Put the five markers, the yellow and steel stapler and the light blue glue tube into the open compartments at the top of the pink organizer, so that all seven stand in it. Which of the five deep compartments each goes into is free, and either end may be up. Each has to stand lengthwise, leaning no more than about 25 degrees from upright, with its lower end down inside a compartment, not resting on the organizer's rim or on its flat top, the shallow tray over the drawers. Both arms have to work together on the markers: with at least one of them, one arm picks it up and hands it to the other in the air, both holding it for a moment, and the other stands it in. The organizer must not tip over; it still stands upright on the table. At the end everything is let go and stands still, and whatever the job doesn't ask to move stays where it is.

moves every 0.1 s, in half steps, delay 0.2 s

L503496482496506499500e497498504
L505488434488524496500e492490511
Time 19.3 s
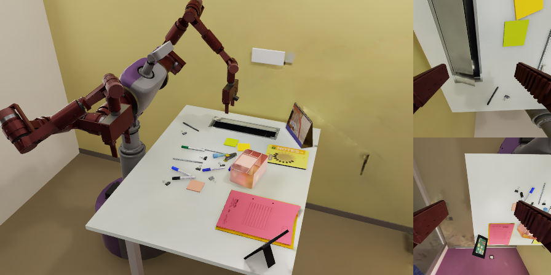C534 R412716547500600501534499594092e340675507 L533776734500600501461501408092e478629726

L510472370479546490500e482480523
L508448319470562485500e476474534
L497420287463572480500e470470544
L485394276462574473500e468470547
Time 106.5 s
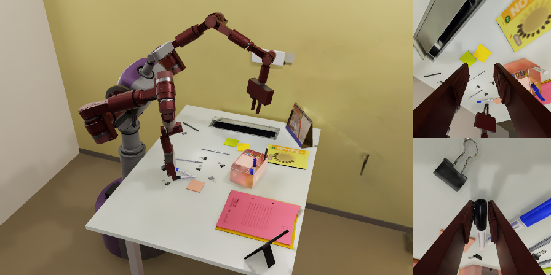C534 R456815617514599501489500599018e459668562 L566756692487599501554508416033e506642737

R502472500
R500480500e489488484
R500492500
hold
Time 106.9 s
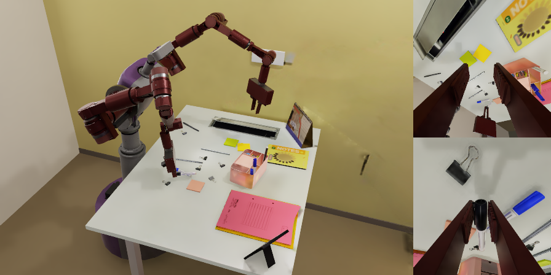C534 R457809618514599501489501599018e456663560 L566756692487599501554508416033e506642737

hold
hold
R502498502502504500490e497498493
R505496505508518503490e493496491
R514494511513536506490e490490488
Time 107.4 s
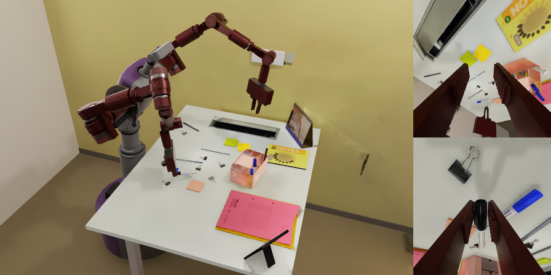C534 R457808617514599501490500599018e455663559 L566756692487599501554508416033e506642737

R526490516519552507490e487488484
R537484522525566508490e481484479
R554474529529578509490e478482476
R572464532535586510490e476480474
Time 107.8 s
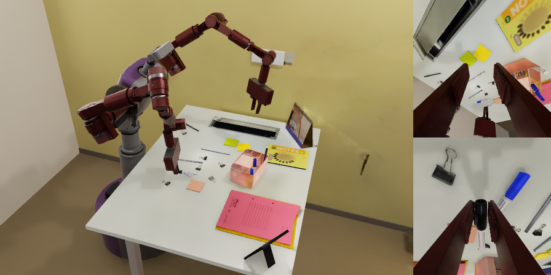C534 R460807621510599509520489597018e453661556 L566756692487599501554508416033e506642737

R590454531541594509490e472478471
R611442527543598507490e470478471
R626430521547596508490e468478472
R638418509550594506490e468480472
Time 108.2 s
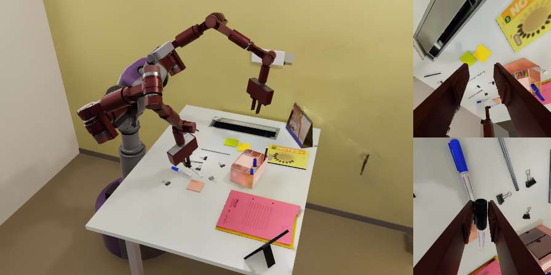C534 R476798628516595528576471558018e448657550 L566756692487599501554508416033e506642737

R645410494552592505490e468480472
R641406481552584503490e468482474
R633406468548576502490e471484477
R618410461545564499490e473486481
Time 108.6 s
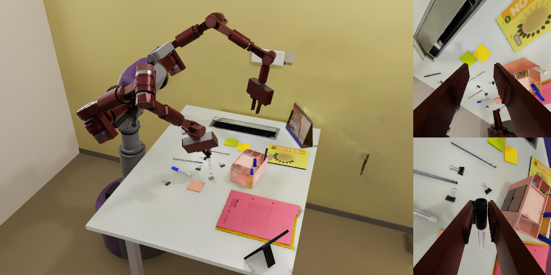C534 R505781630536582544593468483018e442653545 L566756692487599501554508416033e506642737

R596420461539550498490e478488484
R569440465529538499490e484492487
R540464476516524499490e491496494
R515486492506508499490e497500495
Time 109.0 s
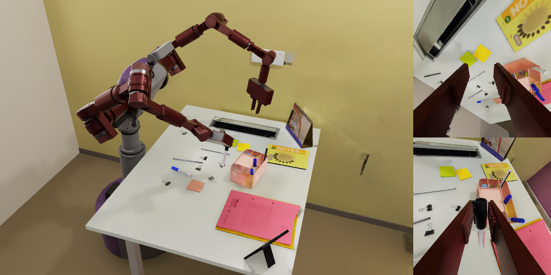C534 R527764623556569546575481437018e437650541 L566756692487599501554508416033e506642737

R504498499
hold
hold
hold
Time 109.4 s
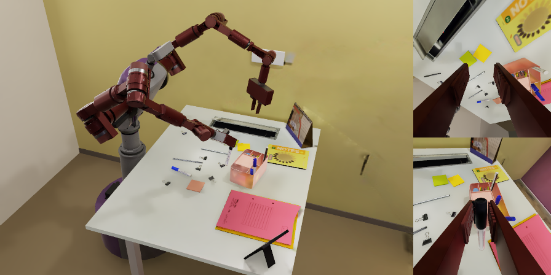C534 R531761620560566545571484431018e436650541 L566756692487599501554508416033e506642737

R504500499506500491504
R506500499513500484500
R508502501520500477500
R508504501525500474500
R506506501525500472500
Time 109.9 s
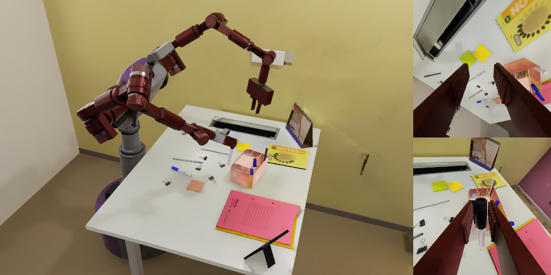C534 R533760621565557550569482430018e437653538 L566756692487599501554508416033e506642737

R508506499525500472500
R508508499525500474500
R508510499525500474500
R504518501515500484500
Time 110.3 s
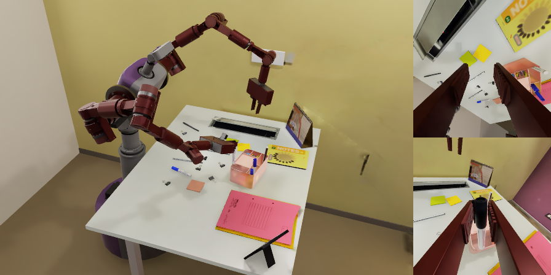C534 R534761621574533558565481427018e441668529 L566756692487599501554508416033e506642737

R500526500505500495500
R500526500
R498528500
R500528500
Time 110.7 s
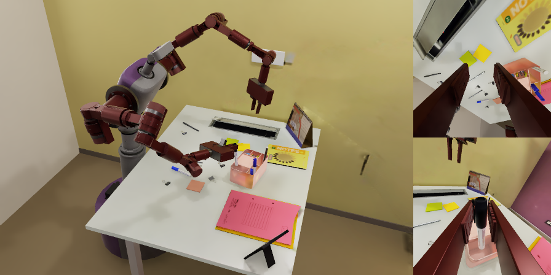C534 R535765620577520560563481425018e444681524 L566756692487599501554508416033e506642737

R500528502
R500530502
R500530500
R498528500
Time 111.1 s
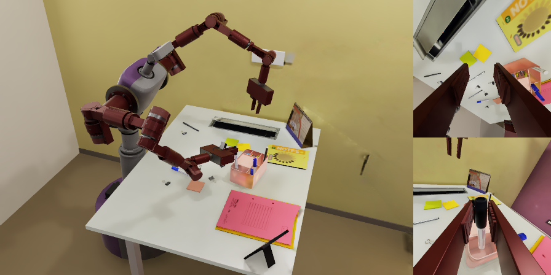C534 R535770621577519560563481425018e446686524 L566756692487599501554508416033e506642737

R498528500
R500528502
R500528502
R500528502
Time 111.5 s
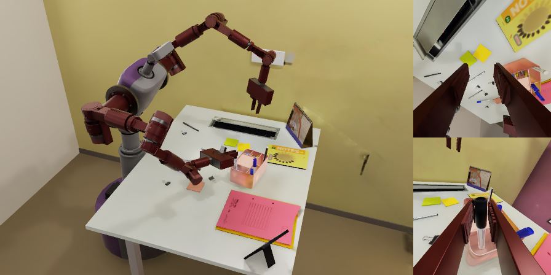C534 R535776620577519560563481425018e448691525 L566756692487599501554508416033e506642737

R500530500
R498530500
R498530500
R500524502
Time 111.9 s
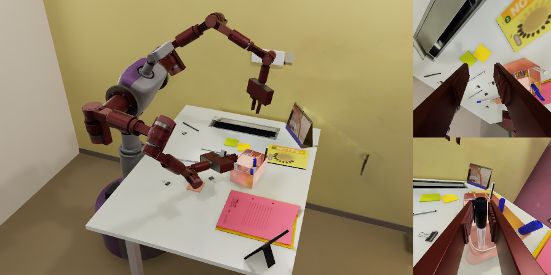C534 R535782620577519560563481425018e449696525 L566756692487599501554508416033e506642737

R500516502
R500512500
R500508500500500500517
R500502500500500500517
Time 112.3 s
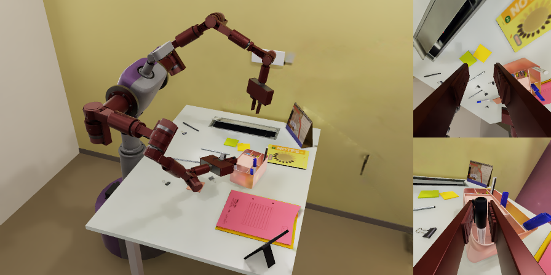C534 R535786621577519560563481425018e450699526 L566756692487599501554508416033e506642737

R500500500500500500507
hold
hold
hold
